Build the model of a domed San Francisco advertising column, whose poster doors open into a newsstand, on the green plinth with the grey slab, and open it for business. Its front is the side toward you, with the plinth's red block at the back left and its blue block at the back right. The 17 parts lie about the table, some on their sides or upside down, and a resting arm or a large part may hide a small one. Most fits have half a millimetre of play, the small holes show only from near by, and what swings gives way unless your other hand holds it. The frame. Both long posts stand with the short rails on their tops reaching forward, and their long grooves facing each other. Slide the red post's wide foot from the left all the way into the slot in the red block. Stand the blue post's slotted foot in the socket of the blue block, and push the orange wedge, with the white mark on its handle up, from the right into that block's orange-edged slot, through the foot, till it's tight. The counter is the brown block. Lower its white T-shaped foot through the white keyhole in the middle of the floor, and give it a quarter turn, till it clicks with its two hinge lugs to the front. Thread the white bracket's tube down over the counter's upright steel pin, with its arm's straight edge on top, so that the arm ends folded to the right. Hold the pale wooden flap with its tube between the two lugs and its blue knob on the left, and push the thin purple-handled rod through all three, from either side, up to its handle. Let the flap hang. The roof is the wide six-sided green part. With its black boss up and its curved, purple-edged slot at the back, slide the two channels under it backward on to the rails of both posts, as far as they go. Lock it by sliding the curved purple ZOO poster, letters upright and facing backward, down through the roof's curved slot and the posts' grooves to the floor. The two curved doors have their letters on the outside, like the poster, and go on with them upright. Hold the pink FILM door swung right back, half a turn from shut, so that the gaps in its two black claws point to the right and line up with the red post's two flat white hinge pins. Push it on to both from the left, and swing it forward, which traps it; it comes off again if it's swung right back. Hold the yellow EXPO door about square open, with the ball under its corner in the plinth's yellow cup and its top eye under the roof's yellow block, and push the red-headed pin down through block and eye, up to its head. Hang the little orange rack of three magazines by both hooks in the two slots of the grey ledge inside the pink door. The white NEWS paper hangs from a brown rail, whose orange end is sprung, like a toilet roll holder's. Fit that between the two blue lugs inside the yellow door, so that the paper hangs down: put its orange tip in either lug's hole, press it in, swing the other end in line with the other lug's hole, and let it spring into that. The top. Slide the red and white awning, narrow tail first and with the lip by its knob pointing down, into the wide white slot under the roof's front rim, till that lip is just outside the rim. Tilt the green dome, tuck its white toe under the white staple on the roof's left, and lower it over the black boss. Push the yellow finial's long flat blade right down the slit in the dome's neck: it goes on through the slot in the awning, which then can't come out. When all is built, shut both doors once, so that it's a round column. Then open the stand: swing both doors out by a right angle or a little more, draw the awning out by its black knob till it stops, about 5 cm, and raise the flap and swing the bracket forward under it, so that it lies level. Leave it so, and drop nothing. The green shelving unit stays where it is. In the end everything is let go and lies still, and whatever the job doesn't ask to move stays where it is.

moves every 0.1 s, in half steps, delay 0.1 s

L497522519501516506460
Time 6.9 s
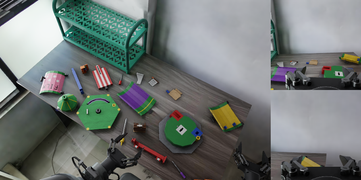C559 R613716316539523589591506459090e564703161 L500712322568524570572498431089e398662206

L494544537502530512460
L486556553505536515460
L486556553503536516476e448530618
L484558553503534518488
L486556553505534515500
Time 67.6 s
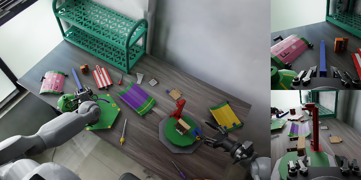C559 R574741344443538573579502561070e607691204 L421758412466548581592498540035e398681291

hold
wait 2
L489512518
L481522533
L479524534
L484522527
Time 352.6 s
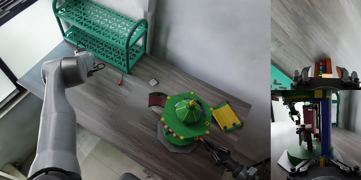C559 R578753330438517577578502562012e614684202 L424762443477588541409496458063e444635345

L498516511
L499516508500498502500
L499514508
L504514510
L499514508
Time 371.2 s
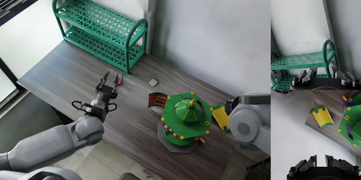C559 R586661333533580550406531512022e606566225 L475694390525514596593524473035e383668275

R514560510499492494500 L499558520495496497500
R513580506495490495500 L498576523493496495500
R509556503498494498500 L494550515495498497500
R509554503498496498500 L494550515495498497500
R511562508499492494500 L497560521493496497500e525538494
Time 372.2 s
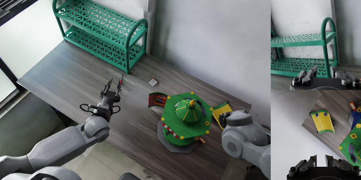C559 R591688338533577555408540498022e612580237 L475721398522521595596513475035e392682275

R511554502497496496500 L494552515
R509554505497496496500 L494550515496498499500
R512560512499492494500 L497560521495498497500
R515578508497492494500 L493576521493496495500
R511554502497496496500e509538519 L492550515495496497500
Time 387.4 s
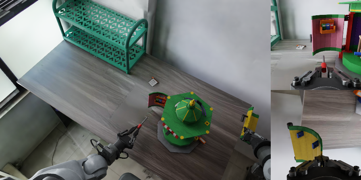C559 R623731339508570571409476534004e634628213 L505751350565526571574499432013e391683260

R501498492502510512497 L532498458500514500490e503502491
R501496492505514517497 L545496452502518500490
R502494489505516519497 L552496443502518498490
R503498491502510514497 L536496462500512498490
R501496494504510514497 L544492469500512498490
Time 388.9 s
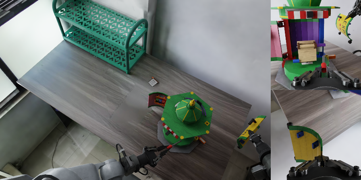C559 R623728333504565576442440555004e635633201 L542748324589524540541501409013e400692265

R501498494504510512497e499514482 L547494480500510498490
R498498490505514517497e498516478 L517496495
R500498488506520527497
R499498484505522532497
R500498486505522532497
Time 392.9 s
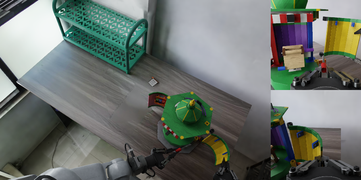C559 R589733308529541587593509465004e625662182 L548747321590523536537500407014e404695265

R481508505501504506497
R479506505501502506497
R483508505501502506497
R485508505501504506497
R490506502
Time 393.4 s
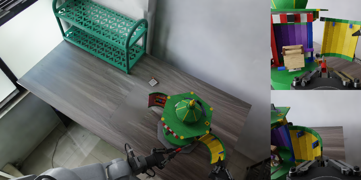C559 R586734310530541586592513462004e624666185 L548747321590523536537500407014e404695265

R492504501
R496502501
R496502501
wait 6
R502504500
R502508500502502498497
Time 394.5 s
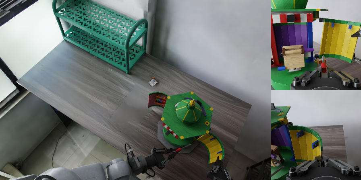C559 R585734310530541586591514461004e624667185 L548747321590523536537500407014e404695265

R500506500
R496506499
hold
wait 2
R496506501498500498497
R496512503495500497497
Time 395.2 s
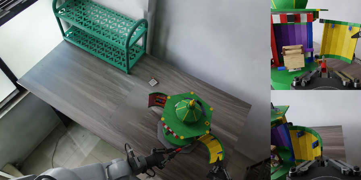C559 R585736310532541586591513460004e623668187 L548747321590523536537500407014e404695265

R493504505493500495497
R493496507491500493497
R493490507491500493497
R493488507493500493497
R493488507493500493497
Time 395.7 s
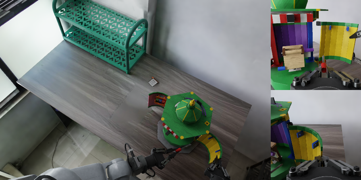C559 R584735312534544583591506460004e623670190 L548747321590523536537500407014e404695265

R493490507491500493497
R495492505495500497497
R498496502
hold
hold
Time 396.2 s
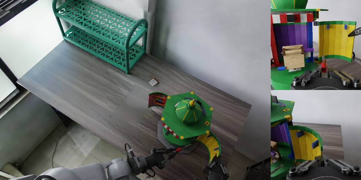C559 R583734313536546581591501459004e622671193 L548747321590523536537500407014e403695266

R498500498
R498502498
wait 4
L500464490509512509490
L499428480519524515490
L501400480525528514490
L502400477525526514490
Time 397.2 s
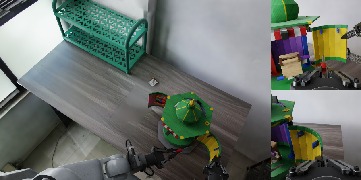C559 R583734313536546581591501459004e622672193 L548737318592529526523513404014e399689273

L502402475525526514490
L502400475523528517490
L502400475523528517490
L502398477525528514490e491462554
L502408477525528514490e498468553
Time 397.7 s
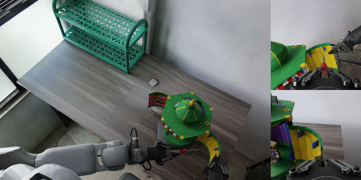C559 R583734313536546581591501459004e622672193 L548717312591539512499532405014e394679286

L503412481525528514490
L504428487525528516490
L505440493527528516490
L508458497525526514490
L508468501525526516490
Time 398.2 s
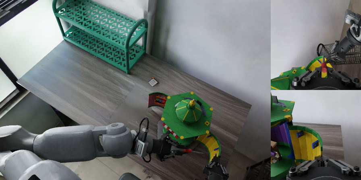C559 R583734313536546581591501459004e622672193 L548700307586552498469548418014e397673301

L509480505523526517490
L511480508523526517490
L512490510523526517490
L514492512525526516490
L512496512523526517490
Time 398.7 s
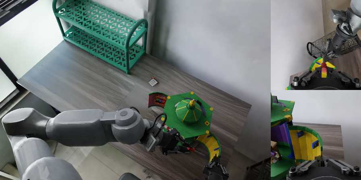C559 R583734313536546581591501459004e622672193 L550696307575566491443556440013e408671316

L514496512523526517490
L512498514523526517490
L514498514523526517490
L515498518523526517490e563488540
L515498516523526517490
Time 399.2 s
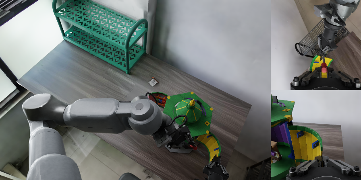C559 R583734313536546581591501459004e622672193 L553696309559580489421554472013e425667329

L515498520523526519490
L518498521523526519490
L521496527523526517490e558440543
L521498529521526517490e552428544
L520496537523524519490
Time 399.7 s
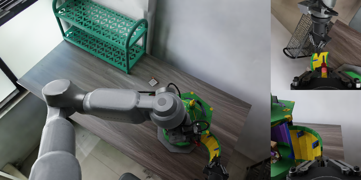C559 R583734313536546581591501459004e622672193 L557696314543590494410544503013e441658338

L524496535523526519490
L527494540523526517490e559436527
L527494544523524519490e556424523
L529492552523524519490
L532492549523526519490
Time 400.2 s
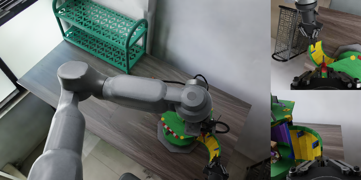C559 R583734313536546581591501459004e622672193 L563695322529596504409527531013e454644344

L531492552523524519490e554434509
L530490548521524517490e550424506
L516492536514514510490
L513496528511510508490
L515498528512512510490e528446498
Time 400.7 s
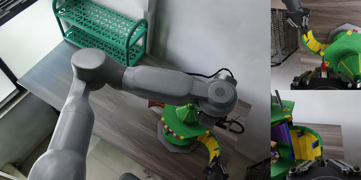C559 R583734313536546581591501459004e622672193 L569693332517597516415507552013e467630346

L519494527511512508490e528434498
L511494529511510508490
L507504517507506505490
L506510511505504503490e510462496
L504512510e509450494
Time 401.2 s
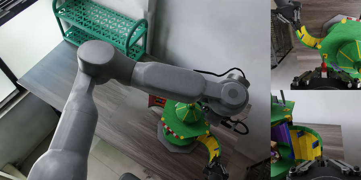C559 R583734313536546581591501459004e622672193 L572693336514597522420498559013e472622345

L502510514505504503490
L502512512505504503490
L503510506e511466492
L502506502e507466493
L499498508
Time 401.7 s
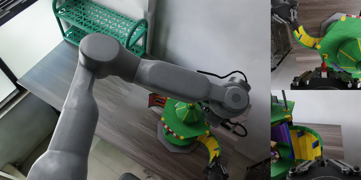C559 R583734313536546581591501459004e622672193 L573696337513596523422495562013e474614344

L501500504
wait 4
L498502502
L497504505498498500490
L497504505e501482496
L497502505e501482496
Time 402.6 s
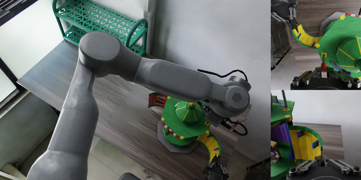C559 R583734313536546581591501459004e622672193 L573696338513596523421496561013e474612344

L499498504
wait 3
L500502500
hold
Le503484495
Le503484495
hold
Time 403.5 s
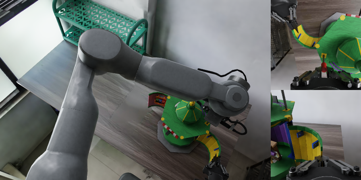C559 R583734313536546581591501459004e622672193 L573697338512597523421496561013e474609343

hold
hold
L500506500
L500512500
L500510498
L497514496e507488495
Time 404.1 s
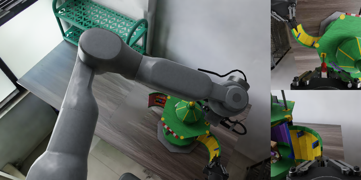C559 R583734313536546581591501459004e622672193 L573697339512596523421496561013e474608343

L498516498e507486495
L498510500
L500510498
L500512498
L498512498
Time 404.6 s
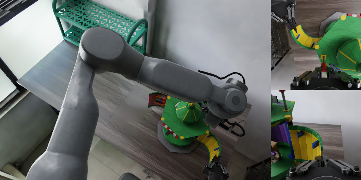C559 R583734313536546581591501459004e622672193 L573700339512596523421496561013e475607342

L498514498
L500516498
L498514498
L500514498
L500516500e506500499
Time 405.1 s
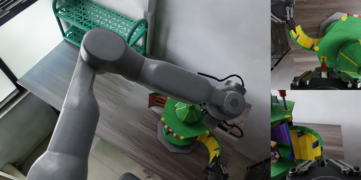C559 R583734313536546581591501459004e622672193 L573702339513596523421496561013e476608342

L498514498
L498510498
L500512500
L500512498
L498514498
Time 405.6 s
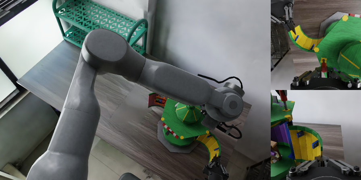C559 R583734313536546581591501459004e622672193 L573705339512596523421496561013e476608342

L498516498
L498514498
L500514498
L500516498
L498514498
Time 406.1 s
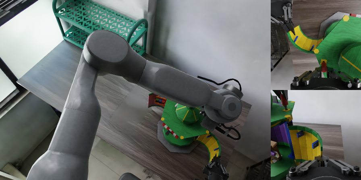C559 R583734313536546581591501459004e622672193 L573708339513596523421496561013e477610342

L498514498
L498516498
L498514498e501520504
L498508498e501518504
L498504498
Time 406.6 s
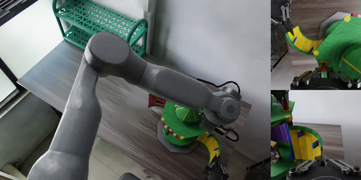C559 R583734313536546581591501459004e622672193 L573710339513596524421495561013e477612343

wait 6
L500506498
L500510498
L500508498
L500500500
hold
hold
hold
hold
R500500500502500500514 L500500500500500500514
R500500500502500500511 L500500500500500500510
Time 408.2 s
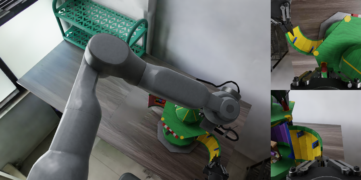C559 R582734312535546582591502460005e622672193 L573711339512596523421496561014e477613343

R502500500500500500508 L500500500500500500508
R504498501
R506496501
R507496503
R507496503
R509496503
R509496503
R509496503
R509496503
R509496503
R506496501
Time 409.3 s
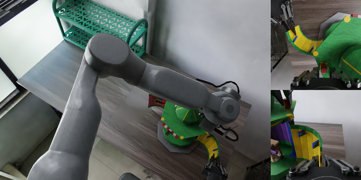C559 R582734312535546582592502460014e622672192 L573711339512597523421495561022e477612343

R504498501
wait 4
R496488486 L495472493
R489480471 L490442487
R487486472 L494448491
R483484460 L491452495495492493533
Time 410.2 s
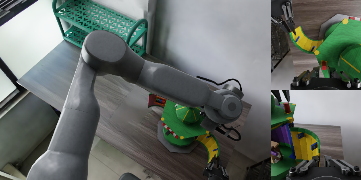C559 R581731309535545582591502460014e623670191 L572703337513596523421496561022e474609343

R477472447 L485444496488482490533
R479482461 L489438508487474484523
R491498483e495502483 L493450509485470482507
R499502496e494506487 L489462510483470482500
R497502496 L493460509483470481500
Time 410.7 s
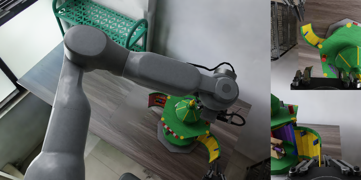C559 R579728303535546582591501460014e623669187 L570692337520597516411511544055e465607344

L491460509483470481500
L491460509483470481500
L490462512483470482500
L488462514483472482500
L485464519483472481500
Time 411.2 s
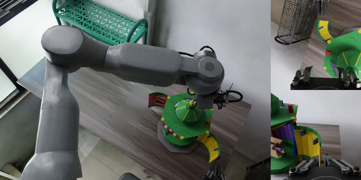C559 R578728302535546581591502459014e622670186 L568682340533594508406532514055e452609344

L481468523483470481500
L476476528483470482500
L473480533481470483500
L463488545481470483500
L456494556483472482500
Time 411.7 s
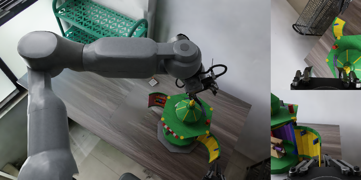C559 R578728302535546582591502459014e622670186 L563673349549587505415549481055e436614342

L468500538490482489500
Re494506491 L470502537491484491500
Re494506489 L465502546488480488500
L458504555488478488500e451536484
L460504551486480490500e457534483
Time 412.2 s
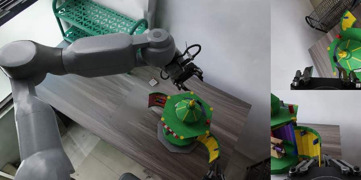C559 R578728302535546582591502460014e622670185 L555672360557582506425555463055e424619339

L458504553486478488500
L460502555488480488500
L460504553488480488500
L458504555486478486500
L458506553488478490500
